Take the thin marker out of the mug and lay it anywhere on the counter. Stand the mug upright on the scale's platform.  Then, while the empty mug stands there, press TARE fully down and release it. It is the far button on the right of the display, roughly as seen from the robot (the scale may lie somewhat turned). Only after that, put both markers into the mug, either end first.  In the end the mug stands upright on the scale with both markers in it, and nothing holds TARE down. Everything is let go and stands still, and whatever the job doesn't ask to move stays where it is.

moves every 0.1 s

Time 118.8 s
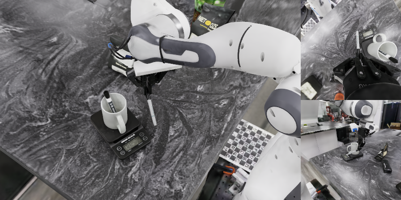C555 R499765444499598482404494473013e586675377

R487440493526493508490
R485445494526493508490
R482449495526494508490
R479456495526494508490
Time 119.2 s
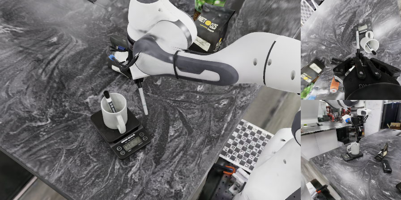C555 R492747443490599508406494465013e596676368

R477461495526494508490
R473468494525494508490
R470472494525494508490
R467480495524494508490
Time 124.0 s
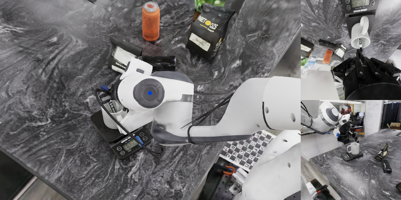C555 R474754436469575558413502451012e599678355

R503512495501499503490
R503512495
R503511496
R502511496
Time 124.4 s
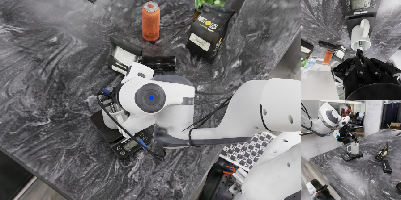C555 R475757436469575558413502451012e599678355

R502511496
R501508496
R501506496
R500504497
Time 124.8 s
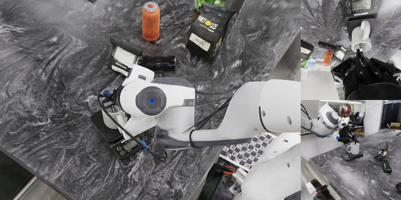C555 R475759436469575559413502451012e599678354

R500503497
R500503497
R500503497
R501503497
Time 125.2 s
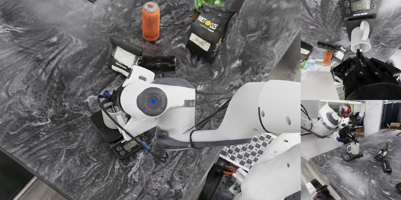C555 R475760435468575558413501451012e599678354

R502501498
R502499499
R502497500
R502497500
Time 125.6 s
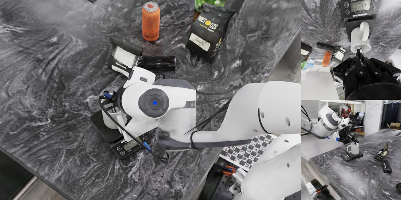C555 R475760435467574558413500450012e599678354

R501498500
hold
hold
hold
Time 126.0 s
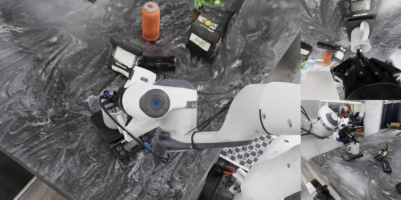C555 R475760435467574558413500450012e599678353

hold
R500500500499500500528
R500500500499500500528
R500500500499500500527
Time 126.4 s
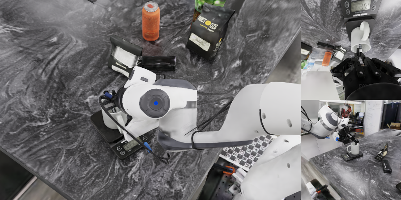C555 R475760435467574558413500451026e599678353

R500500500499500500519
R500500500499500500510
hold
hold
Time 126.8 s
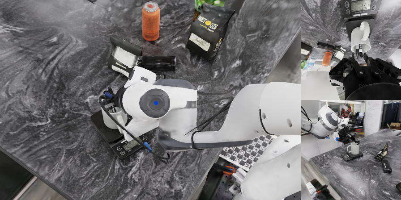C555 R475760435467574558413500451040e599678353

hold
hold
hold
R499500498
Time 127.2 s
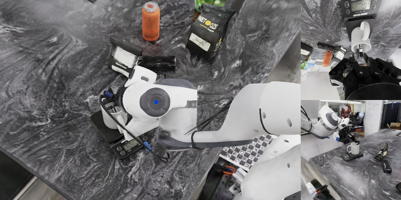C555 R476760435467574558413499451040e599678353

R499500498
hold
R502486495
R505473491
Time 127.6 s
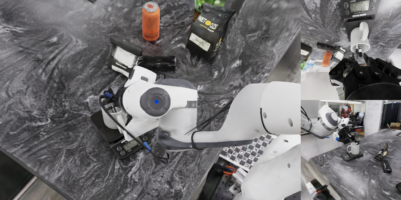C555 R475759434466575557413499450040e601678353

R509455487
R512443484
R511455488
R509472493
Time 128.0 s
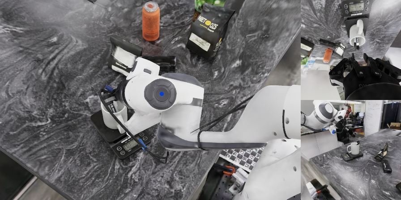C555 R477745430465574557414498449040e608680351

R507490498
R505499501501501497500
R503502502500501497500
R502501502
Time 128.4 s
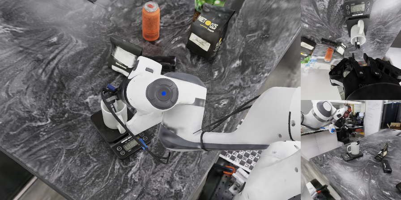C555 R478744430466574558413499450040e610681350

hold
R499498501
R498498500
R498499500
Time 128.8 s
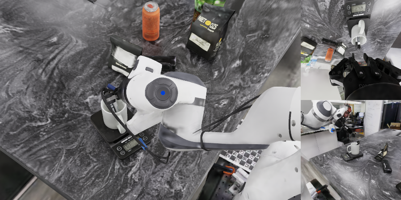C555 R479744430467574558413500450040e610681350

R498500500
R498501500
hold
hold
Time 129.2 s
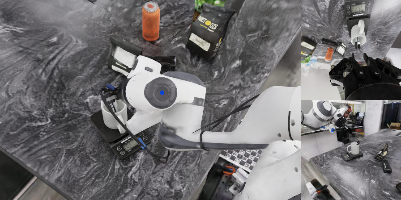C555 R478744430467575558413500450040e609681350

hold
hold
hold
hold
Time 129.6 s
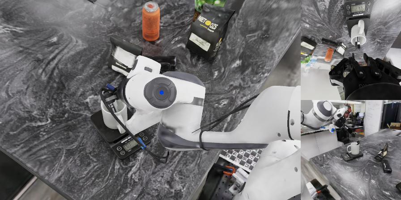C555 R478744430467575558413500450040e609681350

hold
hold
hold
hold
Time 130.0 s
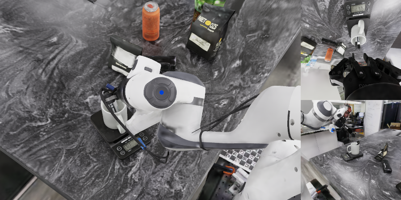C555 R478744430467575558413500450040e609681350

hold
hold
hold
hold
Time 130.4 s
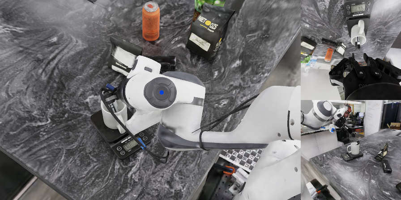C555 R478744430467575558413500450040e609681350

done
